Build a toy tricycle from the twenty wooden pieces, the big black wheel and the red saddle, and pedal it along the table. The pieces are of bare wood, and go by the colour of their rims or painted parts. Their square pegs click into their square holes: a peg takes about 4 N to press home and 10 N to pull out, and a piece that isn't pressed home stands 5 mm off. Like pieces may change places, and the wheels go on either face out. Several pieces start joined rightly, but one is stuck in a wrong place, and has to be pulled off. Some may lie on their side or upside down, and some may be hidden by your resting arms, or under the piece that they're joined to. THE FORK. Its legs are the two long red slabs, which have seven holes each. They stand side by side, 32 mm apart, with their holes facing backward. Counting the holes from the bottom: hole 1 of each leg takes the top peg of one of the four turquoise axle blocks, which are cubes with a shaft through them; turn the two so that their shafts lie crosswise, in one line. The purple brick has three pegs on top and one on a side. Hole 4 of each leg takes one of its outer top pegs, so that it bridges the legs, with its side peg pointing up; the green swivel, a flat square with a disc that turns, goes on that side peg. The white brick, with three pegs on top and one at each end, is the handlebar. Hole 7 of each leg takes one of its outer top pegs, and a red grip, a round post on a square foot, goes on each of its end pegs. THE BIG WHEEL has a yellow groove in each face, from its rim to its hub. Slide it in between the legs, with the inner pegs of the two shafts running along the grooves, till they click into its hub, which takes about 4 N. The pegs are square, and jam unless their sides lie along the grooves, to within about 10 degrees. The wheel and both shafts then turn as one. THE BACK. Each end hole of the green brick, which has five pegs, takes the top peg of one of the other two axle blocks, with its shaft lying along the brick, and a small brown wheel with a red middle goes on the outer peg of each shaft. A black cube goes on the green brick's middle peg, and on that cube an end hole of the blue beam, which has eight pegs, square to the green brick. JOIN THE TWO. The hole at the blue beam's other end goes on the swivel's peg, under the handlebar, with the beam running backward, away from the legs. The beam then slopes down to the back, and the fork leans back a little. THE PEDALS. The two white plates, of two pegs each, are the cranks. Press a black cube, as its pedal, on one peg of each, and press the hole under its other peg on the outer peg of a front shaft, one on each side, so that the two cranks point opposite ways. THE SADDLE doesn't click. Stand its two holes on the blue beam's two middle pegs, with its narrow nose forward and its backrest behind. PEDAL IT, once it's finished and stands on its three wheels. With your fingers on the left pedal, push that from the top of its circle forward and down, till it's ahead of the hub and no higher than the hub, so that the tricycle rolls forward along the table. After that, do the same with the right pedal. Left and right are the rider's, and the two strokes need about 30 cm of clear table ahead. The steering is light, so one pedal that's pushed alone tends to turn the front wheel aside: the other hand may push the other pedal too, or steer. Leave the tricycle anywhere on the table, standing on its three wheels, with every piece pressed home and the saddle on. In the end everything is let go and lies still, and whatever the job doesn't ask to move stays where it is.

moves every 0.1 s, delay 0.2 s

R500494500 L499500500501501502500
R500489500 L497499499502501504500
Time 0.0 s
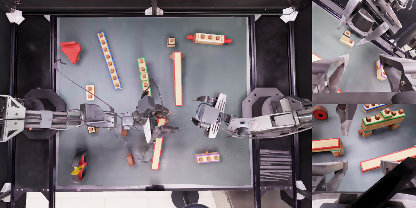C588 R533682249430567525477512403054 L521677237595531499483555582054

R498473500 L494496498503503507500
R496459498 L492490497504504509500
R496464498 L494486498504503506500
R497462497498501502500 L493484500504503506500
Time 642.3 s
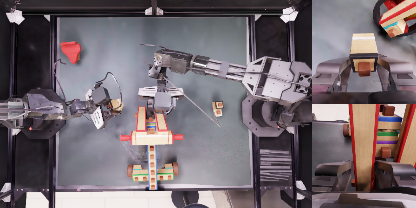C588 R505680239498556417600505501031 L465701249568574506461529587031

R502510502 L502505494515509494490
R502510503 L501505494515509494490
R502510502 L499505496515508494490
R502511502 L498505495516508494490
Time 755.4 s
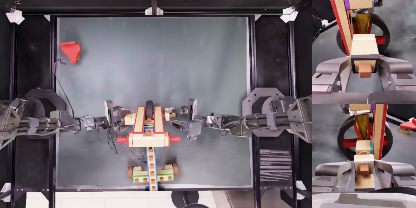C588 R512697242407536510503534406031 L483698242593534515502456590030

R498495500
R498496500
R498496500
R498496500
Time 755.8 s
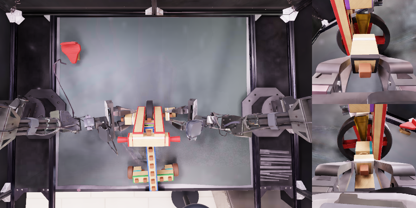C588 R512696242407536510503534406031 L483697242593534515502456590030

R498496500
R498496500
R498496500
R498497500
R499498500
R499498500
hold
R499498500
R498497500
R498498500
hold
hold
hold
R499498500
hold
R499498500
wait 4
R500502500501500501490
R502505500503500501490
R503508500504500501490
R505512499505500500490
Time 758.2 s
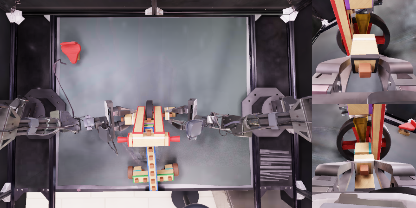C588 R512695242407535511502534406031 L483698242593534516501456590031

R506514499505499499490
R507515499505499498490
R504512498503499498490
R503509498
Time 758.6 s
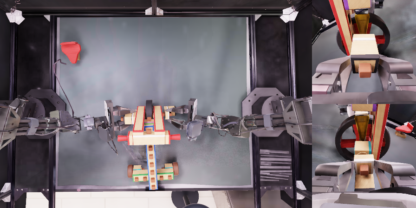C588 R512697243406532513501539408031 L483697242593534516501456590031

R501506497
R499505497
R497502497
R495500497
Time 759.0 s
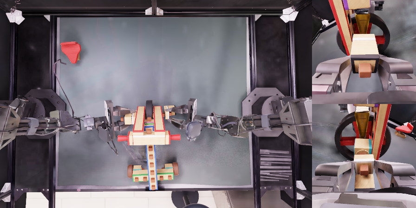C588 R512698243406532513501541409031 L483697242593534515501456590031

R495499497
R496496497
R496495497
R495494497
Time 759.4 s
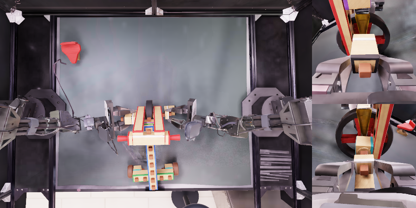C588 R512699243407535513502541409031 L483698242593534516501456590031

R496493497
R496492497
R496492498
R496492498
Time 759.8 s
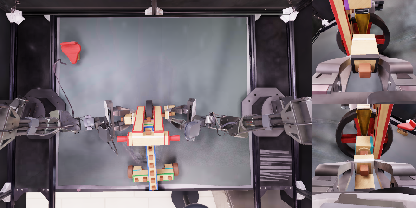C588 R512699243407536513503541409031 L483698242593534515501456590031

R496491497
R496491497
R496491498
R496490497
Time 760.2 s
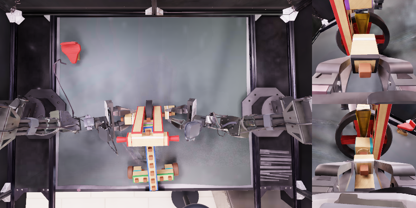C588 R511698243408536513503541409031 L483698242593535515501456590031

R496491498
R496490498
R496492498
R497493498
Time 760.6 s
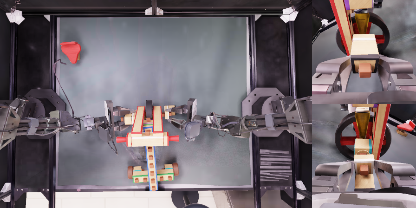C588 R511697243408536513503541409031 L483698242593535515502456590031

R497493498
R497493498
R497494498
R496493498
R497494498
R497494498
R499497497
R500501496
R502504495
R504507494
R505509493
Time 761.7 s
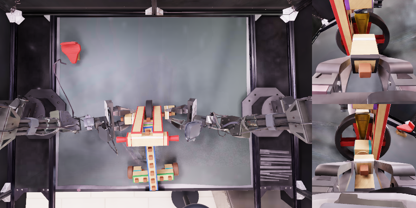C588 R511697243407535513503541409031 L483698242592535515501456590031

R507513493
R505511494
R503508495
R502507497
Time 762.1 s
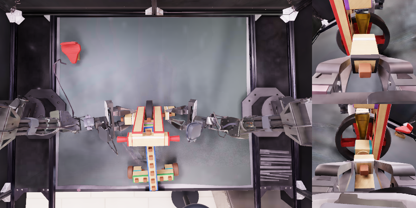C588 R511697242406532514500541409031 L483698242593534515502456590031

R500506497
R498504497
R497503497
R497502497
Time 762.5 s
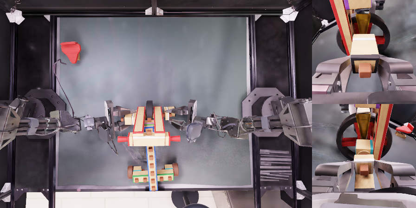C588 R512698242406532514501541409031 L483698242593534515502456590031

R500502497
R501502497
R501501497
R502500498
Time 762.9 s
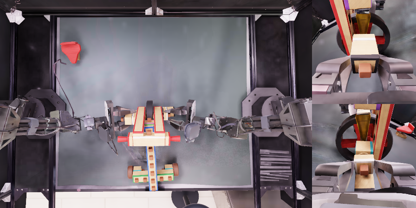C588 R510697242407533514501541409031 L483698242593534515502456590031

R501499497
R501498498
R501497498
R501496498
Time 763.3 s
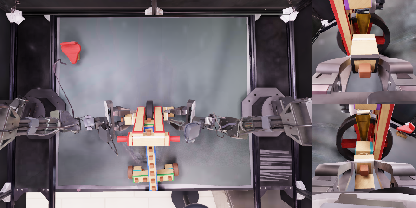C588 R510697242407534513502541409031 L483698242593534515502456590031

R501496497
R501496498
R501496498
R501494498
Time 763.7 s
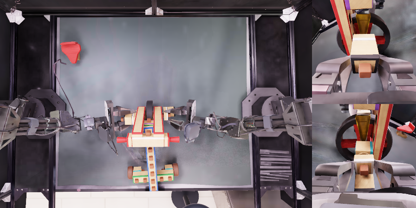C588 R510697242407534513502541409031 L483697242593534515502456590031

R501494498
R501495497
R501497497
R501497497
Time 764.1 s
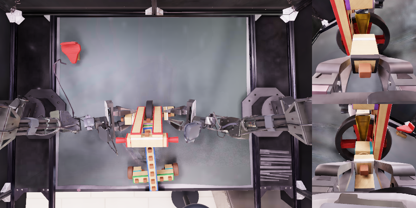C588 R511696242407535514502541409031 L483697242593534515502456590031

R501497497
R501497497
R501497497
R501497497
R501497497
R501497497
R501497497
R501497498
R501497498
R497496497
R494495498
R493495498
R491494498
R489493498
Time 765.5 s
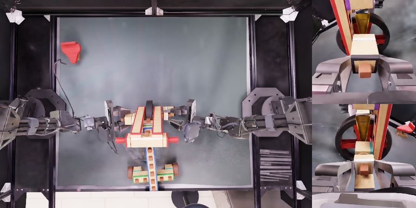C588 R510696242407535513502541409031 L483697242593534515501456590031

R488493497
R490492497500499503490
R492493497500499504490
R492492496500497505490
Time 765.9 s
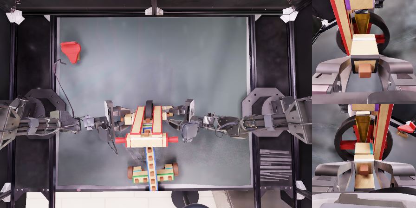C588 R509696242408536513503541409031 L483697242593534515501456590031

R492492496500495506490
R493492496500496507490
R494492496501498508490
R494490495501500508490 L501499498
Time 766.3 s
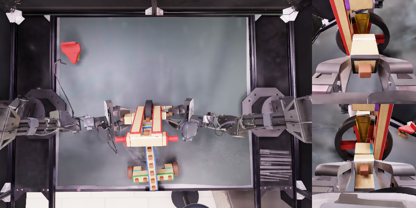C588 R509697243407535512504540409031 L483698242592535516501456590031

R494491495500501507490 L502499498
R494491495500501504490 L502499498
R494492495500501501490 L502499498
R493492496500501499490 L501500498
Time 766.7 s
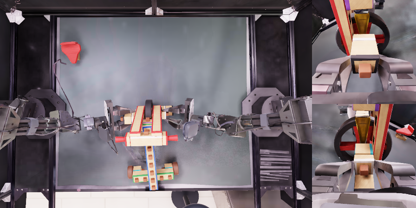C588 R508696243406532513502541409031 L483698243592535516501456590031

R493491496499500497490 L502499498
R494492496499500496490 L501500498
R494492496499500497490 L502498499
R494492496 L501499499
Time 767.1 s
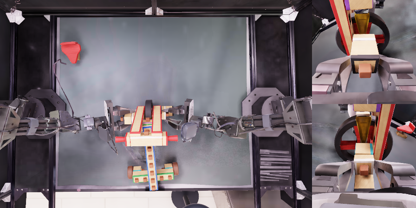C588 R508697243408535514502542409031 L483698243592535516501456590031

R494492497499500504490 L502498499
R493491497499500506490
R494492497499499507490 L501499499
R494493497500498505490 L502499499
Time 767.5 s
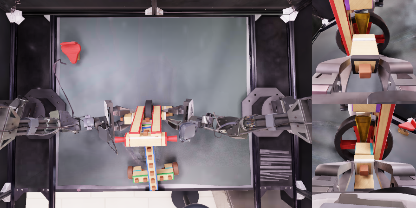C588 R508696243409539514504541409031 L483698242592535516501456590031

R495493497501499504490 L502498499
R495494496501499504490 L502499499
R495493496501499504490 L502498499
R494493496501499504490 L502498499
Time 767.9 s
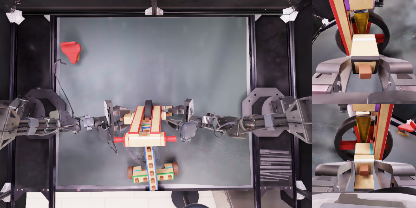C588 R508696243408537514503540409031 L482698243592535516501456590030

R495493497500499503490 L502499499
R495493497500499503490 L502498499
R495493497500499503490 L502498499
R497495496500499503490 L502498499
R499497498500499503490 L502498498
R501499498500499503490 L502499499
R502500498500499503490 L502499498
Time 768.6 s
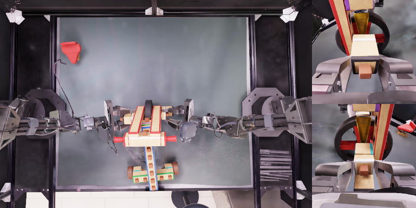C588 R508696243408537514503541409031 L482698243592535516501456590030

R504503498 L502500499
R506505498
R507507499
R508509499
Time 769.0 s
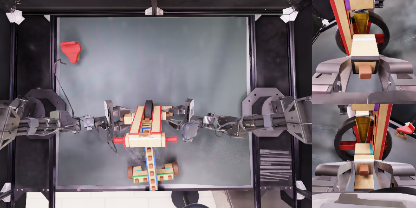C588 R509696243407534513502541409031 L483697242593534516501456590030

R507508499
R506508499
R506508499
R506508499 L498502500
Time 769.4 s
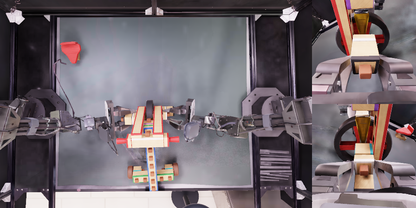C588 R509696242406532513502541409031 L483697242593534515501456590030

R506508499 L498502500
R506508499
R505507499
R506508499
R506508500
R506508499
R504505500 L499502500500500501520
R503503501 L499501500500500501520
R502502501 L499501500500500501517
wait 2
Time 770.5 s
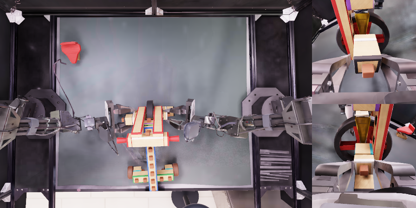C588 R510697242407533513502541409031 L483698242593535515502456590047

L500498500
L500498500
hold
L500497500
L500497500
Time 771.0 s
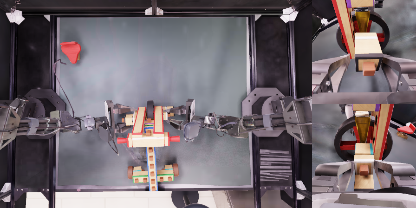C588 R510697242407534512503541409031 L483698242592535515502456590049

hold
L501497500
L501497500
L501497500
hold
L501497499
L501498499
L501498500
L501497500
L501497500
L501497499
L501498499
L501497500
L501497500
L501497500
L501497499
L501498499
L501498500
L497496499
L493494498
L482491497
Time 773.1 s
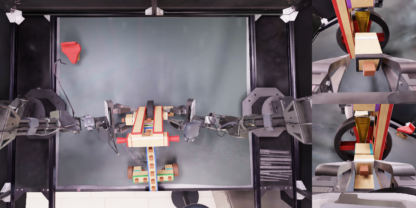C588 R510696242407534512503541409031 L483698242592536516501457590049

L475487493
L469486492500501499487
L467486492500501500487
L472490495498501502492
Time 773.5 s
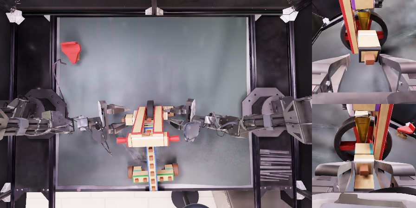C588 R510696242407534512503541409031 L478696242592536516501456590049

L478494497496502504500
L485501500495502506500
L489504502495503507500
L492506504495502508500
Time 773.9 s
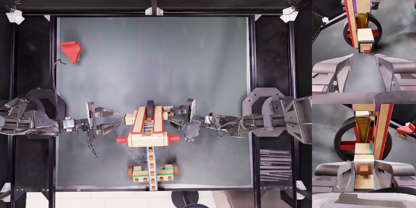C588 R510696243407534513502541409031 L467692240592538513504459591037

L493506505495502509500
L493506504496502509500
L494506505496502509500
L494505506497502509500
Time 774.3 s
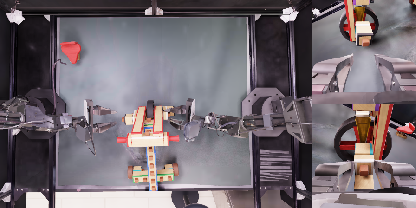C588 R510696243407534513502541409031 L464693240588546508510464593037

L495504507498501509500
L496503508499501509500
L497501509499501508500
L498500511500501508500
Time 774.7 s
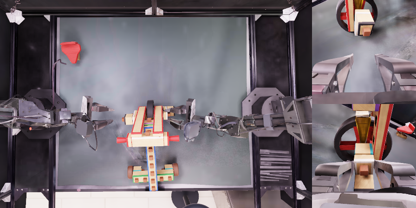C588 R510696243407534513502541409031 L460696243582558504516470594037

L498500513500500508500
L498500514501500509500
L497500516502499509500
L497498518502499509500
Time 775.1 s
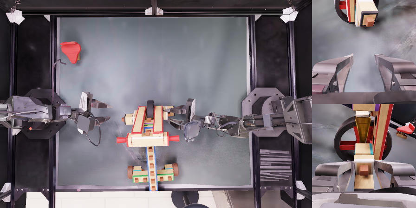C588 R510696243407534513502541409031 L457698246575566503520472594037

L497497520502498510500
L496497523503497510500
L495496525503497510500
L494496527504496511500
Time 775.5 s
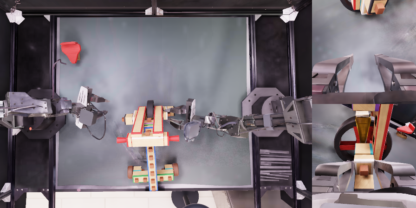C588 R510696243407534513502541409031 L454698252565575506522473594037

L493495528504496511500
L492493531504495511500
L491492533504494511500
L489491535504494512500
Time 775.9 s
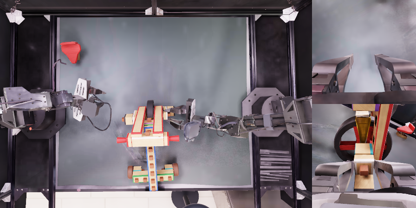C588 R510696243407534513502541409031 L450698261554584512522473594037

L489490535504493512500
L486489537504492513500
L485488538505492513500
L483487539504491514500
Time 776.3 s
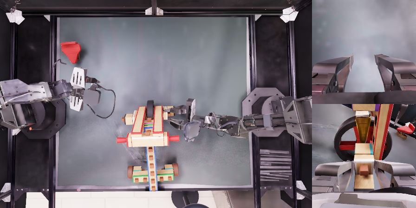C588 R510696243407534513502541409031 L444696272539590519520472594037

L483485540504490513500
L489489528503492509500
L488489527503492509500
L485487530503492510500
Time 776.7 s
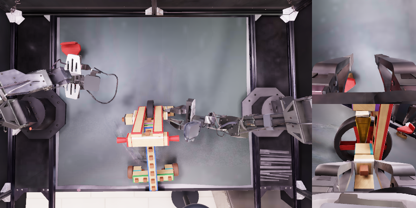C588 R510696243407534513502541409031 L438693282523594525516471594037

L487488527502492508500
L485487529502491509500
L483485531503491510500
L485486528503491509500
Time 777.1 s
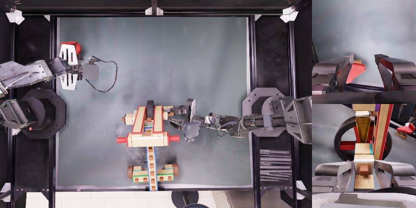C588 R510696243407534513502541409031 L431690291509595530510469595037

L483485529502490509500
L482483529502490510500
L483484528502490509500
L485485525502491508500
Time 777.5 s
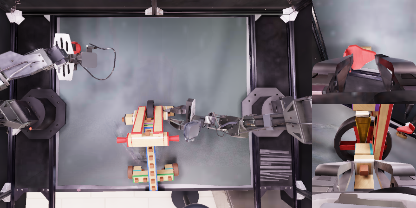C588 R510696243407534513502541409031 L424686300494595532505468595037

L488486522502492507500
L489487519502493506500
L491489516502494504500
L493490514502495503500
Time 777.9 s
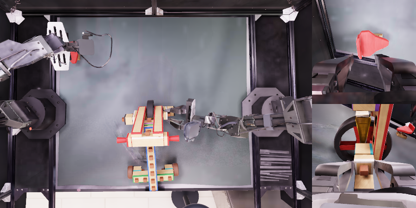C588 R510696243407534513502541409031 L418682307482593532499467595037

L495492513502496503500
L496492512502496502500
L497492511502496502500
L496493511502496502500
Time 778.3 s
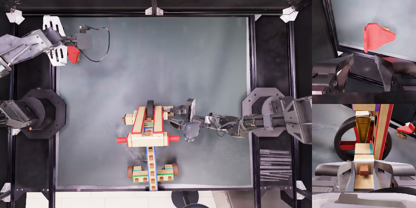C588 R510696243407534513502541409031 L415680310476592532497466594037

L496493511502496502500
L498494510501497501500
L500495507
L502495506
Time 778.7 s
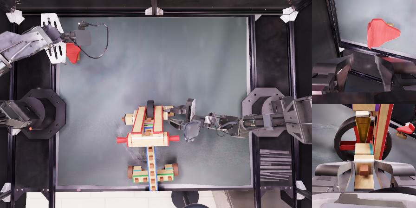C588 R510696243407534513502541409031 L413679312472591532495466594037

L503496505
L502496505
L502496505
L503496506
L503496506
L502496505
L502496505
L502496505
L502496505
L502496505
L502496505
L502496505
L502496505
L502496505
L502496505
L502496505
L502497505
L502496505
L502496505
L502496505
L502496505
L502496505
L502497504
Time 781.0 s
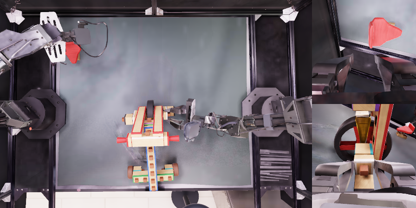C588 R510696243407534513502541409031 L413679312472591531494466594037

L501499502
L501499502
L501499502
R501502500 L501499502
R500503500 L501498502
R500505501 L501498502
R500506501 L500499502
R500507500 L501499502
